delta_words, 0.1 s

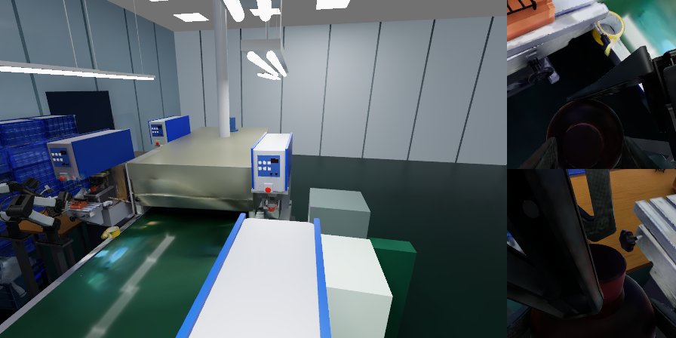R -1429 848 1634, -74 47 48, 52 -4 85, 69. L -1449 796 1637, 61 73 31, 68 -28 -68, 42. Camera 1119, 0 31 95, 100 0 0

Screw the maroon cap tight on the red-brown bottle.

R right 0 close 14 L right 1 down 4 away 4 tipaway 1 close 1
